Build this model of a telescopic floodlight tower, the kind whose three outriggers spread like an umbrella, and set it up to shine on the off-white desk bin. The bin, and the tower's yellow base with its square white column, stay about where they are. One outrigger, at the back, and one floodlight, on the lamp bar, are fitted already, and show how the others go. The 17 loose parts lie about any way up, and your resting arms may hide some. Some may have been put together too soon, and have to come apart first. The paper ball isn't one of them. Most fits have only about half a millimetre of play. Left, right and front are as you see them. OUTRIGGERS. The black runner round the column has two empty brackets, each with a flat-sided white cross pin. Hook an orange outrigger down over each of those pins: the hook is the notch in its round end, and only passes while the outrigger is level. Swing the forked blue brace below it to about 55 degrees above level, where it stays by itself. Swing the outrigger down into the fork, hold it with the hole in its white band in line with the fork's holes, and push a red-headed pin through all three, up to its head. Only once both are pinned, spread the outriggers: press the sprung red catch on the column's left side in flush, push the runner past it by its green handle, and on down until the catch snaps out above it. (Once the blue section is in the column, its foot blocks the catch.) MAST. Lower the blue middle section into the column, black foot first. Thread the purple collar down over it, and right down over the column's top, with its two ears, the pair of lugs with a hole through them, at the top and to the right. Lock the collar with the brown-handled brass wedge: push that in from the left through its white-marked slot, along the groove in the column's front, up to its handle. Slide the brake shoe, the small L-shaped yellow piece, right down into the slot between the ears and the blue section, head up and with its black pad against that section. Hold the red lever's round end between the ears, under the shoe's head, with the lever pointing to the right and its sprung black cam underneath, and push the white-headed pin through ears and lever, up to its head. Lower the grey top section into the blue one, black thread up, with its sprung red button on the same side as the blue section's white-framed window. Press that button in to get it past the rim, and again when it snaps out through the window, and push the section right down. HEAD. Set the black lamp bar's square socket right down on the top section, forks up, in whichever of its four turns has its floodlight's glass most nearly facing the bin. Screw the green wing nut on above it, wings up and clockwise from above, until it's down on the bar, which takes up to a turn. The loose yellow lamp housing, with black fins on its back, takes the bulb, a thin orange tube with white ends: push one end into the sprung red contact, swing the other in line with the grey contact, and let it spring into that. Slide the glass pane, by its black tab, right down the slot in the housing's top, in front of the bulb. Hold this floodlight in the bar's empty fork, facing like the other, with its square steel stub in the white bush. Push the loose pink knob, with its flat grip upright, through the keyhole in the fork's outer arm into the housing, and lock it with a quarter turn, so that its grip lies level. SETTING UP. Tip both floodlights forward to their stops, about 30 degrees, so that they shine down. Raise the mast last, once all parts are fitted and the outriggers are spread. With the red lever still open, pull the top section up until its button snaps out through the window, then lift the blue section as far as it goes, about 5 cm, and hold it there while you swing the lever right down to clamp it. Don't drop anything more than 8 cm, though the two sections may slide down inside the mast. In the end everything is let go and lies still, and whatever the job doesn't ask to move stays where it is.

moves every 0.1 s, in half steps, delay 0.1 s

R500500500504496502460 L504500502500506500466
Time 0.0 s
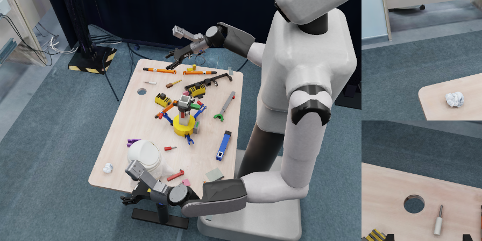C553 R484735515418557496494499600070e609700476 L455737355427557536544499590071e585698342

R502500498506490504460 L506502504500512500466
R506504496512482507473 L527512512502522502478
R508508495515476509491 L546520523502530502495
R515512493516476507500 L560530527500526498500
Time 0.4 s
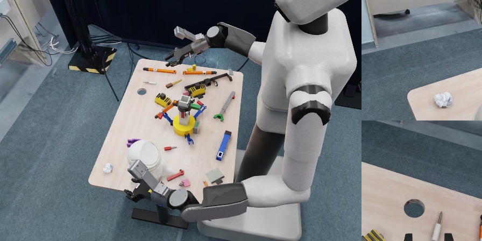C553 R484735514415551491483490598032e610699479 L460737358432555548557499582038e587697339

R517512493514478505500 L564530531500522500500
R515510491512480505500 L565528537502522500500
R510508497508490503500 L543518521500512498500
R512510495508488503500 L541518521500512500500
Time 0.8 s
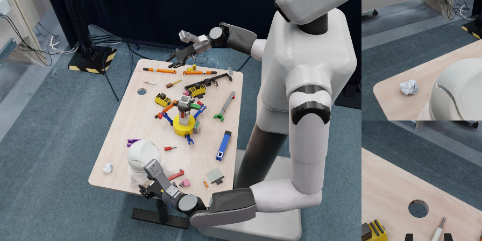C553 R487736513414549484472481594031e613697483 L471742363438555557567498574038e592695336

R517510489510482507500 L552520532500516502500
R521514490512482507500 L563528539502518498500
R515512493508490503500 L540518525502510498500
R515512491508488503500 L540518525500510500500
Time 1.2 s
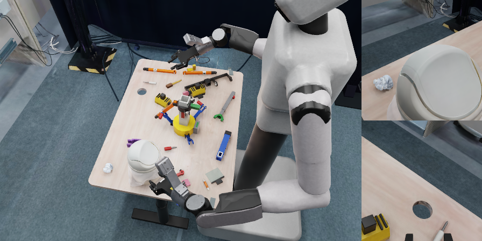C553 R490737511414546479463473589031e616696486 L480746369444554563574498567038e597693335

R519510487512482505500 L552522534500514500500
R525516488512480505500 L565528541502516498500
R517512491506488502500 L540516525502510500500
R519514491508490503500 L540518525500510500500
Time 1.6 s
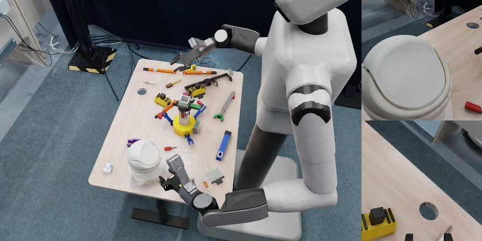C553 R492738509415545472455465582031e617695488 L488749375449553567579499561038e601692335

R523512486512484507500 L550524534500514500500
R529518484512480505500 L563530543502516498500
R519514491508488503500 L540520527502510498500
R519514491508488503500 L540522527500510498500
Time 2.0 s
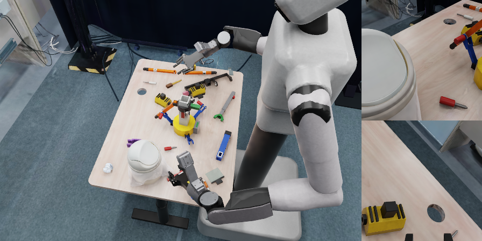C553 R497740506416543466448457574031e620694490 L498753382455552572585499553038e604691335

R525514486510484505500 L547526538500514500500
R529518484512482505500 L559532546502516500500
R519514489508488503500 L538520529502510500500
R521512490508488503500 L536522529500512498500
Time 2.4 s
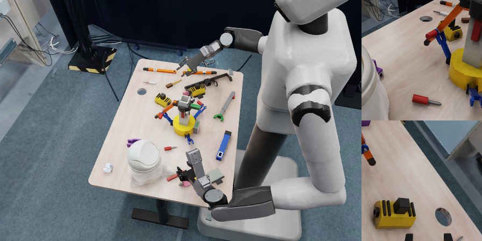C553 R500742504418542461443451566031e621693491 L505757388461552576589500546038e606690335

R527512486512482507500 L541528541500518500500
R531518482512480507500 L548532552502522500500
R519514491508490503500 L530520530502512500500
R521514490508488503500 L520522534502516500500
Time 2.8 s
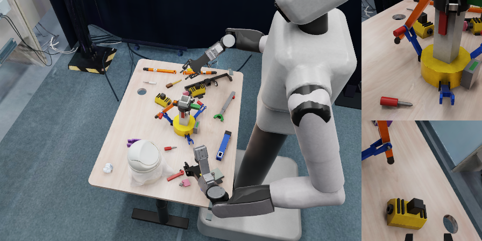C553 R505744501421542454438443555031e622691493 L514762396470551581594499535038e604691336

R532514480512480507500 L520532550502524502500
R531518484512482505500 L516530551502524502500
R536520481514480507500 L508514527500512500500
R540520477517474511500 L500502506
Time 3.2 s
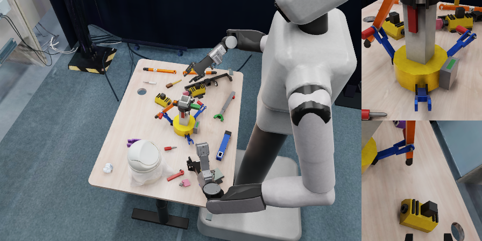C553 R511746497426541447435435540031e623690494 L517767404480550584597500523038e600693337

R544524475519472509500
R542522477519472509500e505490518
R540518479517472511500e505488520
R542520477517470509500
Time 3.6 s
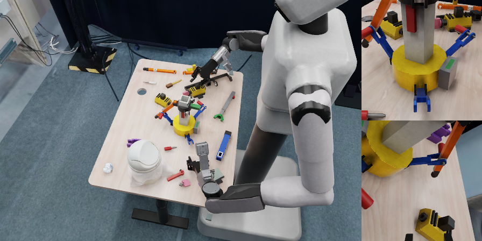C553 R519750492434544439436425516031e624689497 L517767404481550584597500523038e599694337

R536518479517470509500
R525510486517476511500
R525512490512482505500
R521510488510482505500e501474538
